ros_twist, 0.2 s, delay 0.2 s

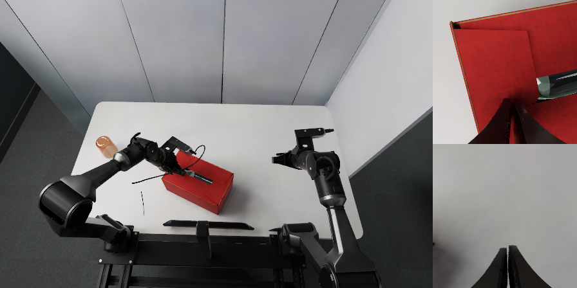R 229 -289 257, 53 4 -85, 7 -100 0, 0. L 238 123 135, 16 -26 -95, -54 -83 13, 0. Camera -158 -40 978, 51 1 -86, 2 -100 0

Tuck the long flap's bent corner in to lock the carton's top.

right_twist: {linear: {x: 0.000, y: 0.000, z: 0.000}, angular: {x: 0.00, y: 0.00, z: 0.00}}
right_gripper: {position: 0.000}
left_twist: {linear: {x: 0.002, y: 0.022, z: 0.157}, angular: {x: -0.28, y: -0.45, z: 0.05}}
left_gripper: {position: 0.000}
